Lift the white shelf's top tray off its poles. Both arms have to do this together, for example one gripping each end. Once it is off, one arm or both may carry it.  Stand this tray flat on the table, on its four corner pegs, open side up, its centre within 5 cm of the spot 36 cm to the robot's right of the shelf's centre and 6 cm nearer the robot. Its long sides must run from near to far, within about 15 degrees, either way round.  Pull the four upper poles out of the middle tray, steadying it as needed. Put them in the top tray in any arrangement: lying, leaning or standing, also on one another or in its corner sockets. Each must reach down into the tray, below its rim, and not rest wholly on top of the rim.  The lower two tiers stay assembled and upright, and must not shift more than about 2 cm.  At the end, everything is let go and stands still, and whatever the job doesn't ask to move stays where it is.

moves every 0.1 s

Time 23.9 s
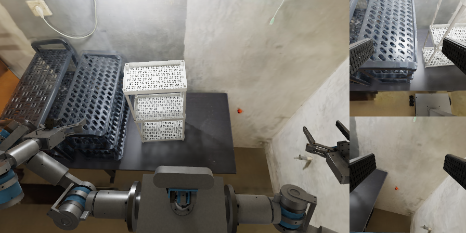C558 R627660340505533594595471505093e674685236 L399679358505566575600497496092e344667320

R500500500500500500460 L500500500500500500460
R499501501500499500460 L501499500500500500460
R499501501500499500470 L501499500500500500469
R499501501499500501489 L501499500500501500488
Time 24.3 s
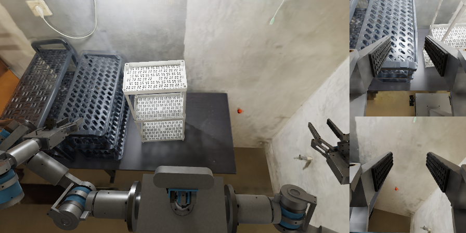C558 R627660339505532595595471505050e674685237 L399679358505566575600497497050e344667320

hold
hold
hold
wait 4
L507497505499500499500e503496503
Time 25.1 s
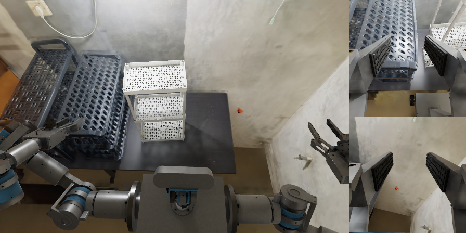C558 R627660340505533594596471505050e674685236 L399679358505566575600497496050e345666321

L523491519496501497500e512489511
L542486538493502496500e523481521
L556486558492501496500e534476530
L561490577493498498500e544476535
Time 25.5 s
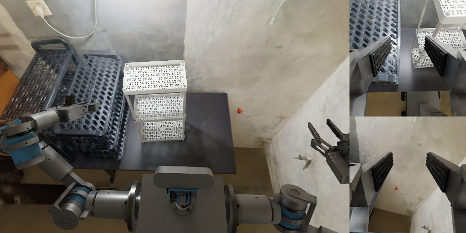C558 R627660340505533594596471505050e674685236 L419673377510573568599491496050e356659330

L559498590496495501500e551478537
L550506593500494504500e552484534
L539510585502494506500e549490529
L526510567503495507500e540495522
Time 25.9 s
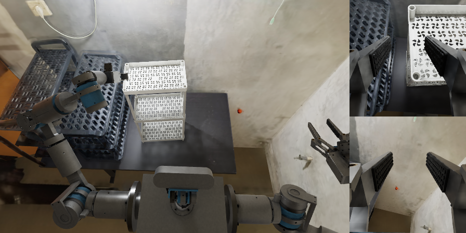C558 R627660340505533594596471505050e674685236 L439675410501573568600496503050e376652342

L514506540503498505500e524498513
L506503514e508500505
L501501502
hold
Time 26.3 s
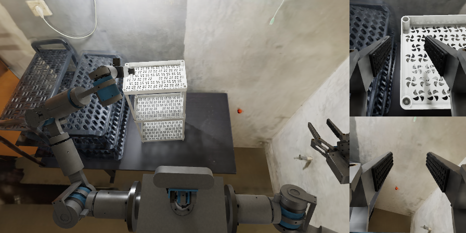C558 R627660340505533594596471505050e674685236 L443677420496572570600500505050e382652345

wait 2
R501498500e499499499
R501494500499501501500e496492495
R502490501497503503500e491481490
R502485503496505505500e486470487
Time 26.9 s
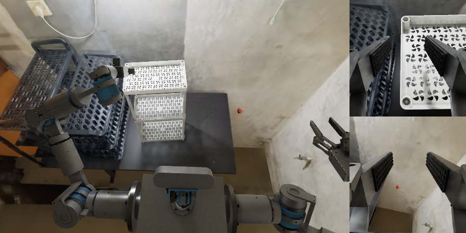C558 R628657340506536593597475503050e671678234 L443677420496572570600500505050e382652345

R500480506495506506500e480460486
R497475511494507506500e474450488
R492472517493508506500e468442494
R486469525493508505500e461435503
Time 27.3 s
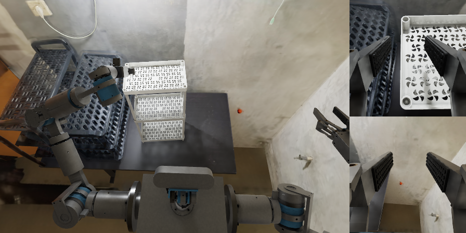C558 R625645346512544589599485494050e659657231 L443677420496572570600500505050e382652345

R477468534494508504500e455432513
R467470544494507502500e448432524
R456475554494505501500e442435537
R444482562495504501500e438441549
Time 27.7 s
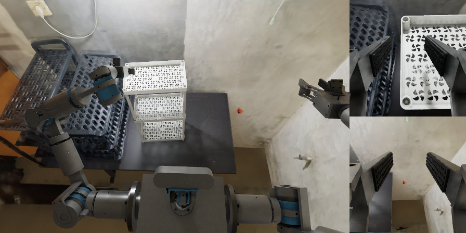C558 R613633363517551584598489487050e640632241 L443677420496572570600500505050e382652345

R433494568494502501500e434451560
R422508572494499500500e432462567
R413522571494498500500e432476571
R406535567493496501500e432488572
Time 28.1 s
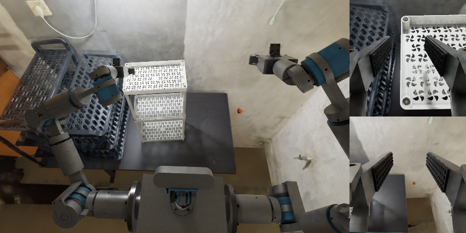C558 R577636398515559580599491488050e609615273 L443677420496572570600500505050e382652345

R402547560493494501500e435501569
R403555549494493502500e439511563
R407559537493493503500e445518554
R415558526493493503500e450522547
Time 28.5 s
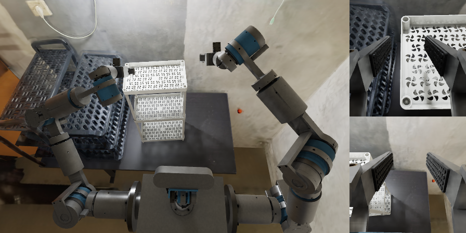C558 R537658419505566575600495498050e586619299 L443677420496572570600500505050e382652345

R425553516494494503500e459523537
R440545509495495503500e467521527
R456535504496496502500e477516518
R475520501498498501500e487510510
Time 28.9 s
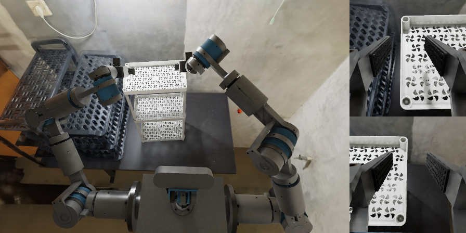C558 R515674424497571570600499505050e574626310 L443677420496572570600500505050e382652345

R492507500e496503503
hold
hold
hold
hold
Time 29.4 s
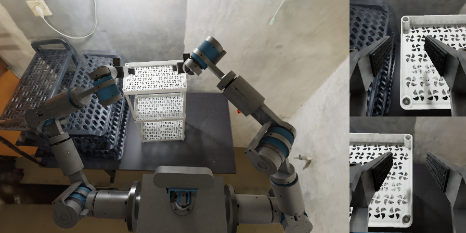C558 R513676424496571570600499506050e573627311 L443677420496572570600500505050e382652345

R501503500500500500489 L497502500500499500489
R502505499499500500489 L494505499500499500489
R503506498499500500492 L493506499500499500493
R503507498 L493506499
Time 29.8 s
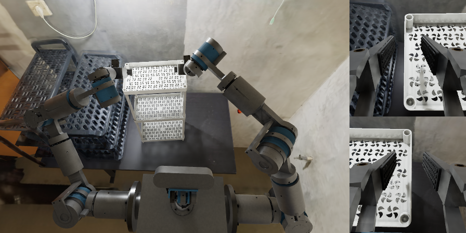C558 R513679423496572569600499506039e574627311 L441679420496572570600500506039e380653345

R502510499500500500483e509500506 L496509500500500500483
R501512500500500500483e510501508 L499512500500500500483
R500512501500500500490 L500513500500500500490
R500513500 L500513500
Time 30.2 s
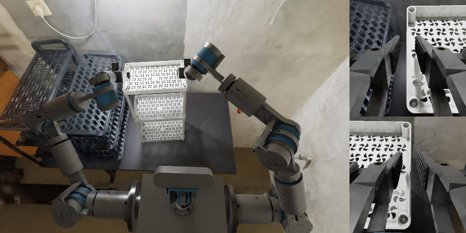C558 R514683423496572570600500506022e577627312 L440683420496571570600500506022e378656345

R500509500 L500509500
R500505500e507502507 L500506500
R501503500500500500478e506502507 L500503500500500500478
R501501500500500500478 L500501500500500500478
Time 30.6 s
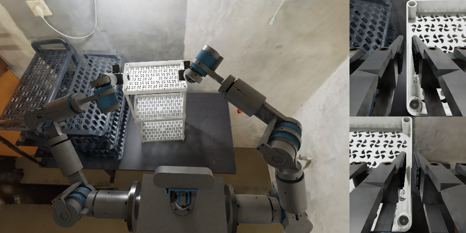C558 R514685423496572570600500505006e578627314 L440686420496571570600500506007e377657346

R500500500500500500490 L500500500500500500489
hold
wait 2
R500497500 L500498500
R500495500 L500495500
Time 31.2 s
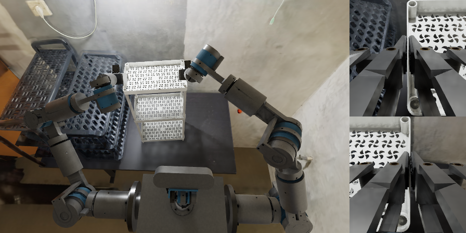C558 R514685423497572570600500505002e578627314 L440685420496571570600500506002e377657346

R500491500 L500490500
R500487500 L500487500
R500486500e502504506 L500486500
R500487500e502504508 L500486500
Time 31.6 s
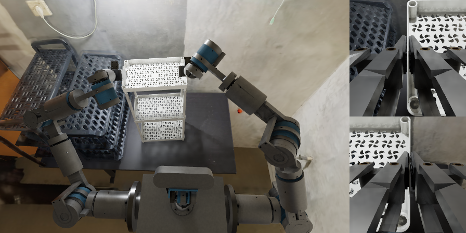C558 R514680423497572570600500505002e578628315 L440681420496572570600500506002e379655345

R500487500 L500486500
R500486500 L500487500
R500486500 L500487500
R499487500 L500486499
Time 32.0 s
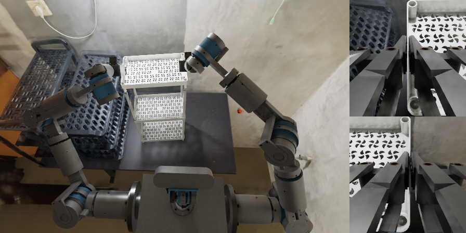C558 R514674424497572570600499505002e577629316 L440675420496572570600499506002e381652344

R499493500 L500492500
hold
hold
hold
L500500500500500500519
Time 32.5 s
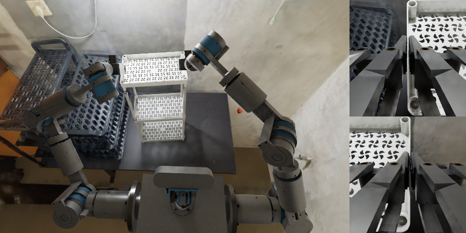C558 R514672424497572570600500505002e576629316 L440673420496572570600500506004e381651343

L500500500500500500519
L500500500500500500515
hold
hold
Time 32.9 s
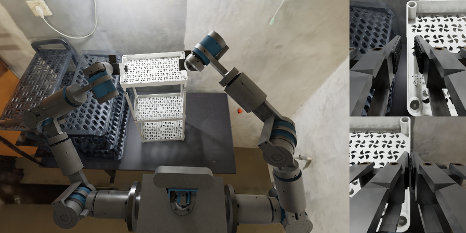C558 R514672424497572570600499506002e576629316 L440673420496572570600500506019e381651343

hold
hold
L500494500500500500540
L500488500500500500540
L500486499500500500540
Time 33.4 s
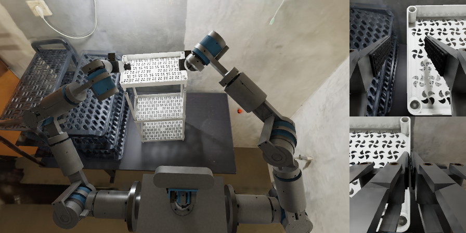C558 R514672424497572570600499505002e576629316 L440670420496572570600500506055e382649343

L500486499500500500540
L499488497500500500532
L496490493500500500518
L495490492500500500506
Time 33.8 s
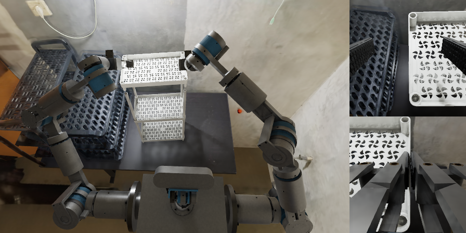C558 R514672424497572570600500505002e576629316 L439665418496572570600500506091e384647341

L495489492
L498494495
hold
hold
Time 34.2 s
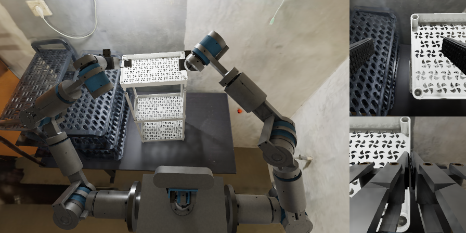C558 R514672423497572570600500505002e577629316 L438663417496572570600500506092e383645340

hold
R502500501e504499501
R508502502498497500498e511499504
R515504503496493499498e522498508
R522506503494491499498e530500512
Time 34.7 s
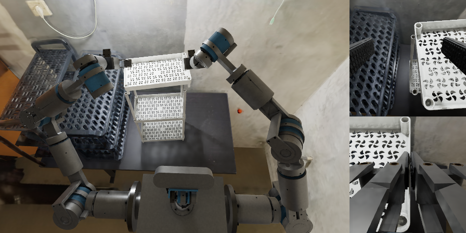C558 R517673424494574567599499511002e581629317 L438663417496572570600500506092e383645340

R527507504493489499498e538502515
R531508504493487500498e546504516
R535508503494484501498e553506515
R538506502496483502498e558510514
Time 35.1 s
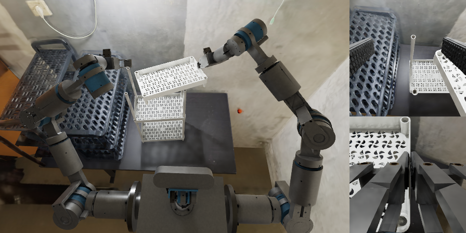C558 R532677424479580556593500536002e603631324 L438663417496572570600500506092e383645340

R540505501497483503498e560515512
R542505501498482504498e559519509
R541504499501482504498e557521504
R543501498503484504498e556523500
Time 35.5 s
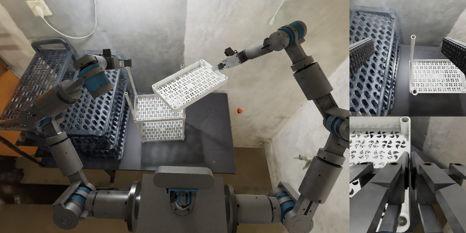C558 R549679423461579547580503560002e627639326 L438663417496572570600500506092e383645340

R541500497504485504498e550524497
R537500497505487504498e544524495
R534501497505490504498e538522493
R529500498505492503498e531518492
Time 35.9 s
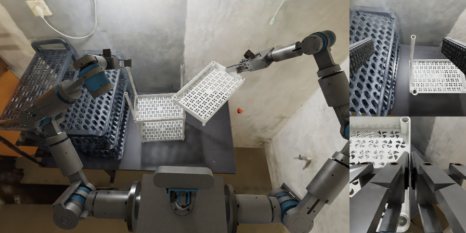C558 R564679421449574544566501575002e645648323 L438663417496572570600500506092e383645340

R521500498504494502498e521513494
R513500499503497501498e513508496
R504500499e504503499
hold
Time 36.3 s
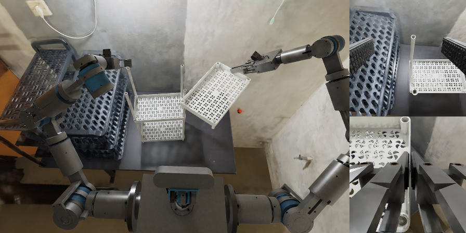C558 R568679420446572544563499578002e650652322 L438663417496572570600500506092e383645340

hold
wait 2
R500503502e499502503
R498510508500498500498e497507508
R496521516500495500498e495514516
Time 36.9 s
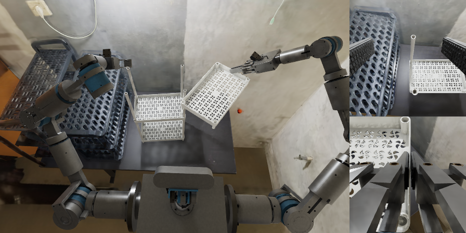C558 R568682423445571543561499579002e650654324 L438663417496572570600500506092e383645340

R495532522501493499498e494522522
R494544526501492499498e494529525
R494555529501491500498e493537528
R495567529501490500498e492545528
